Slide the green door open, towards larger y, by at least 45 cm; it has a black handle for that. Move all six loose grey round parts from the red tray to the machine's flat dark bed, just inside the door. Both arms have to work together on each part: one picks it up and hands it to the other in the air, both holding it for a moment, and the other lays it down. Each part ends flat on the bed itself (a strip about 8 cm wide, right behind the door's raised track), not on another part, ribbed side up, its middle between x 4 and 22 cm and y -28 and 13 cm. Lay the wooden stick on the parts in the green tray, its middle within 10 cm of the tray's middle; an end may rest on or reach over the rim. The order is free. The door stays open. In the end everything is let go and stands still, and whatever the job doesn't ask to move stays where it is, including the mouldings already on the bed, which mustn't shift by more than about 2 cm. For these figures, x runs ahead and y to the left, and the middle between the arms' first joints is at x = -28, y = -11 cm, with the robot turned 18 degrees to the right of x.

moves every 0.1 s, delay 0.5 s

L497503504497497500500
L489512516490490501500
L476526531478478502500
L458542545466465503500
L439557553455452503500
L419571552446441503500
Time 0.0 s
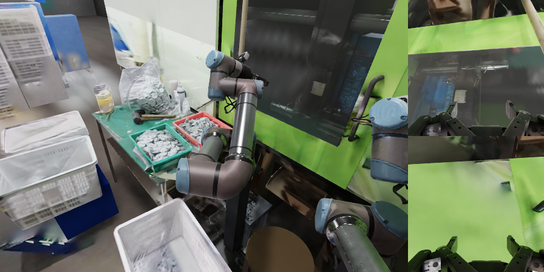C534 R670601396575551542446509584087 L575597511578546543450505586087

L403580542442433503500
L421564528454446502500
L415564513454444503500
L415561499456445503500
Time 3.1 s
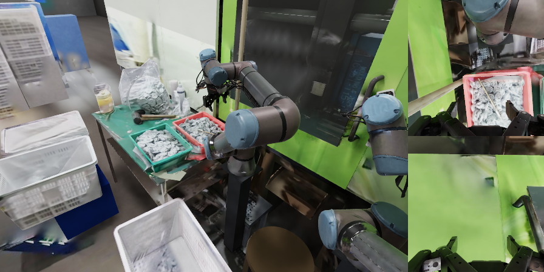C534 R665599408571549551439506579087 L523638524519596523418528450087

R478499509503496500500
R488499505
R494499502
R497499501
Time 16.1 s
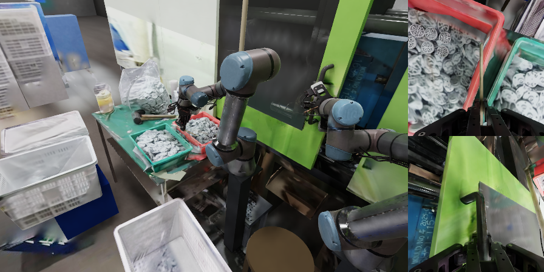C534 R622606470513535593401500514019 L471677530487599509446500416009

R484500519500495500490 L478500491
R484500519500495500490 L477501491501501501492
R484500520500496500490 L477501491
R484500520500496500490 L477501492501502501492
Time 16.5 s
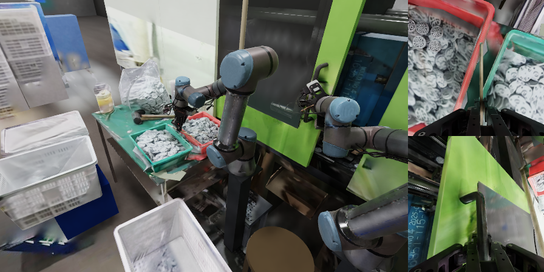C534 R618606475508535593400500508019 L465677527486599509446500416009

R484500520500496500490 L477501492
R484500520500496499490 L477500492
R485500519500496499490 L478500492500501501492
R485500519500497500490 L478500491500501501492
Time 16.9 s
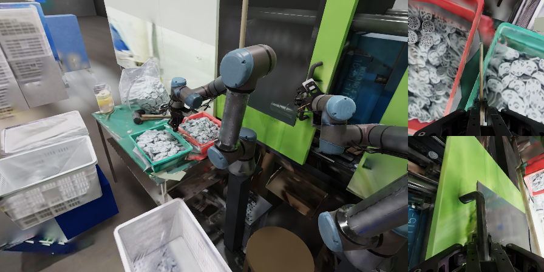C534 R614606480504534594400499504019 L460677525485598510445500417009

R485500519500497500490 L478501491
R485500519500497500490 L477501491501501501492
R485500520500497500490 L477502491
R484500520500497500490 L477503491501501501492
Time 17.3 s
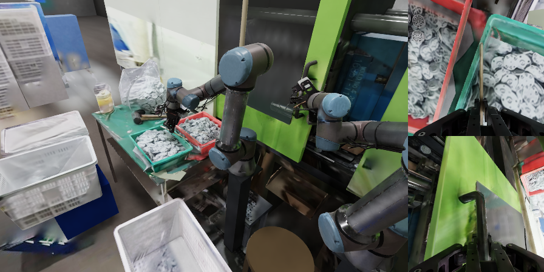C534 R610606484500535594400500500019 L454677523485598511444500417009

R484500520500497500490 L478505492
R485500520500497500490 L480509493500501501492
R485500519500497500490 L483513494
R485500519500497500490 L488517495
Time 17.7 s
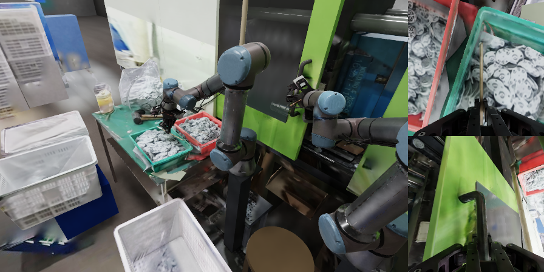C534 R606606489498535594400500498019 L449677521484598511443500418009

R485500519500497500490 L492520497
R485500520 L495519498
R485500520 L498517498
R484500520500498500490 L500515499
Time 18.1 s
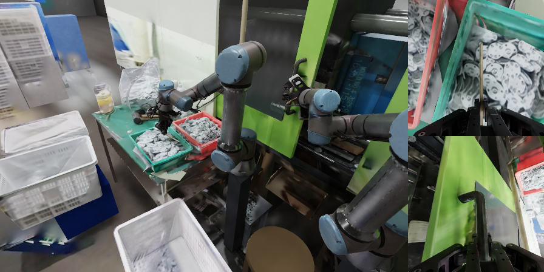C534 R602606493495535594400500495019 L444678519484598512443500418009

R485500520 L500513499
R485500520 L501512499
R485500520500498500490 L501511499
R485500519 L501509499
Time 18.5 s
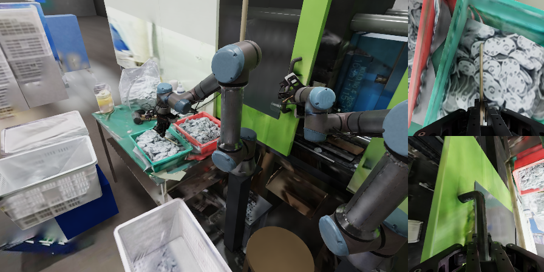C534 R599606498493535594400500492019 L441681518483598512442500418009

R485500519 L501507499
R485500520 L501505499500501500518
R485500520 L501503499500501500518
R485500520 L501502500500501500518
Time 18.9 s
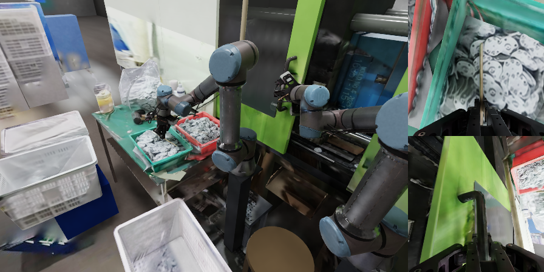C534 R595606503491535593400500491019 L441684518483598512442500418009

R485500520 L501502500500500500518
R485500520 L500501500500500500507
R485500519
R485500519 L500495500500498500511
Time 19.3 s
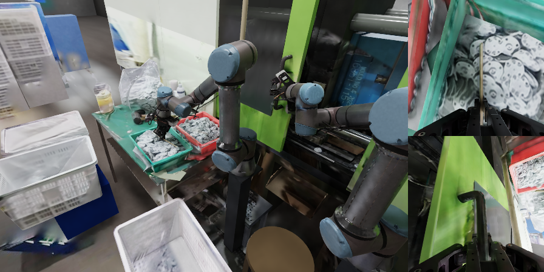C534 R591606507490535593401500489019 L441686518483598512442500418009

R485500519 L500491500500497499511
R485500520 L500486500500496499512
R485500520 L499481500500495499512
R485500520 L499480501500495499500
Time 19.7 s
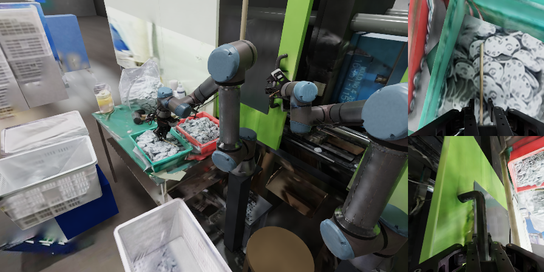C534 R587606512490535593401500489019 L441686518483598512442500419026

R485500520 L499479501499495499500
R485500519 L499479500498489497500
R485500519 L499478500498483496500
R485500519 L499478500497477494500
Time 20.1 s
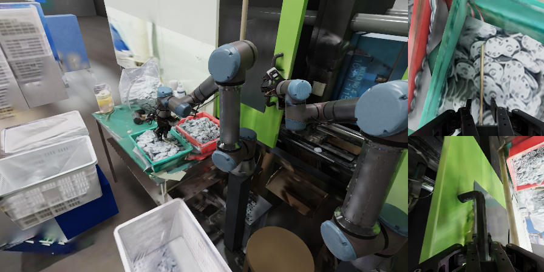C534 R583607516490535593401500489019 L442685518484598511443500418037

R485500520 L500478500497473494500
R485500520 L500481500498471494500
R485500520 L500483500498469494500
R485500520 L500486500499469495500
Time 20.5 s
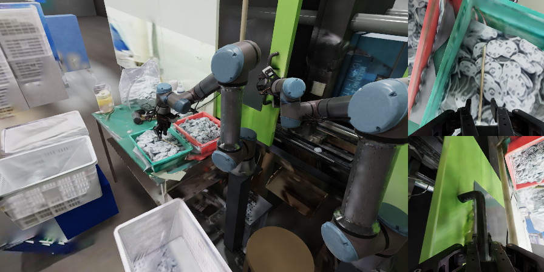C534 R580607520490535593401500489019 L442681518484598510447500415038

R485500520 L499487500499468495500
R485500520 L499489500500468495500
R485500519 L499491500500468495500
R489500515 L500493500500476497500
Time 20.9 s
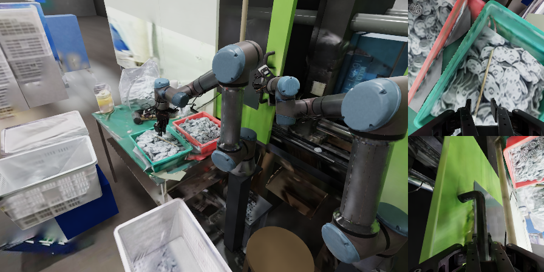C534 R576607525490535593401500489019 L442676518488599505467501406038

R491500513 L500494500500476497500
R493500511 L500494500500475497500
R495500508 L500494500501473497500
R497500505 L500493500501471496500
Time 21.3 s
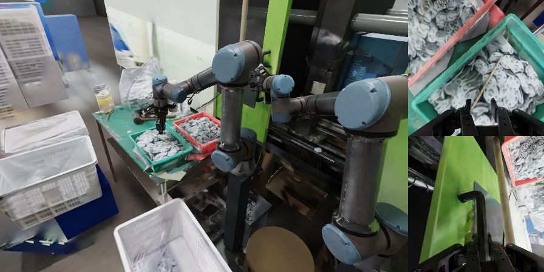C534 R573607529490535593401500489019 L442674518491600502489501401038

R499500503500500500523 L500493500501469496500
R500499502500500500523 L500493500501469496500
R500499501500500500523 L500494500500472496500
R500499501500500500523 L499495500500476497500
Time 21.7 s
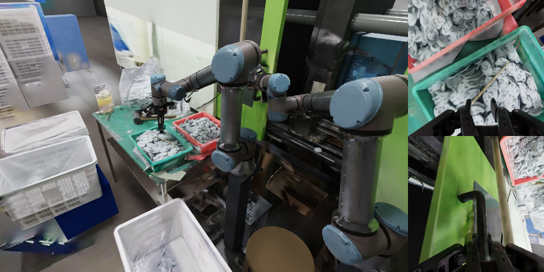C534 R570607533490535593401500489019 L442672518495600500514501401038

R500500501500500500516 L499496500500483498500
L499497500500489499500
R501500498 L499497500500494499500
R501499495 L500498500
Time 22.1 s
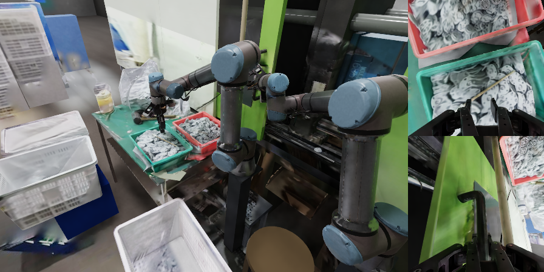C534 R569606534490535593401500489022 L442671518498600500538501407038

R501498491 L500498501
R502497488
R501495487
R501495487
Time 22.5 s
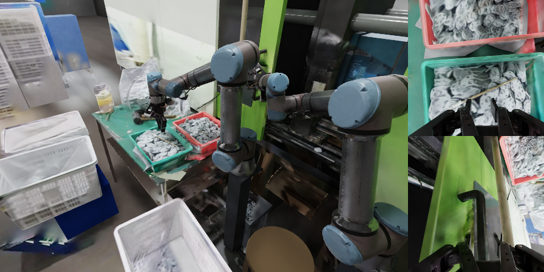C534 R569606534490535593401500489042 L442670518500600500552500415038

R501496488501500500508
R501497489501500500508
R501498490501500500508
R500498490501500500508
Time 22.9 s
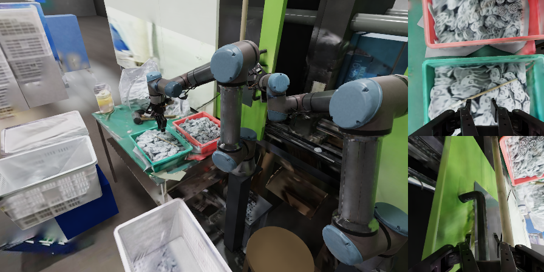C534 R569606533490535593401500489041 L442670518501600500554499416038

R500498491
R500498491
R500498493
R500499493
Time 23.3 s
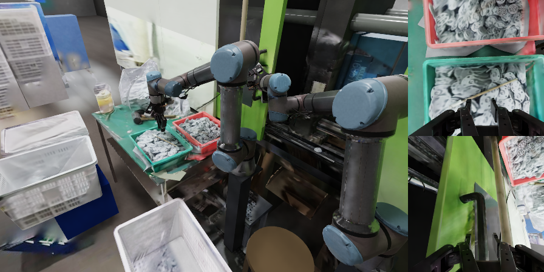C534 R570606530490535593401500489044 L442670518501600500554499416038

R500499494
R500499494
R500499494
R500499494
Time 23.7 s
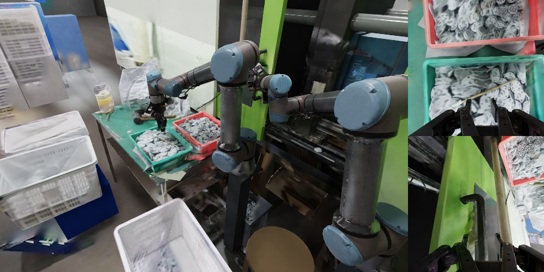C534 R570606529490534593401500489049 L442670518501600500554499416038

R500498494
R500498494
R501498494
R501499494
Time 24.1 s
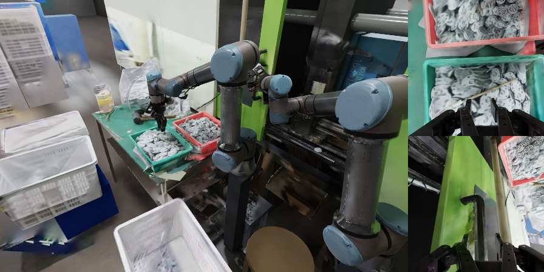C534 R570606527490534593401500489049 L442670518501600500554499416038

R501499494
R500499494
R500499495
R500499496
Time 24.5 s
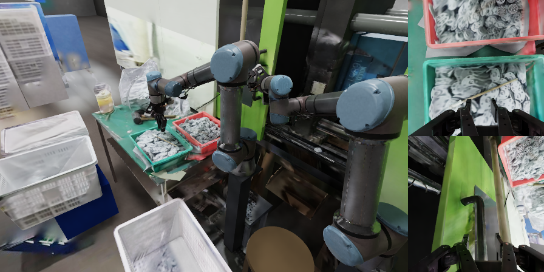C534 R570606526490534593401500489049 L442670518501600500554499416038

R500498497
R500498497
R500498498
hold
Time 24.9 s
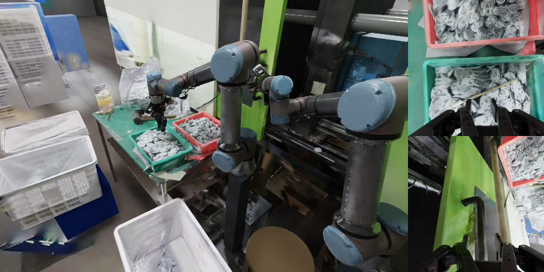C534 R570606525490534593401500489049 L442670518501600500554499416038

hold
hold
hold
hold
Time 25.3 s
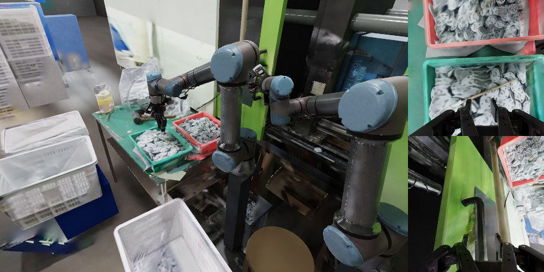C534 R570606525490534593401500489049 L442670518501600500554499416038

R502505493497498497500
R510518474493492491500
R519538445486484484500
R527559414481476478500
R529575389477470476500
R523563407481475481500
R519563405483476484500
R513552423487481489500
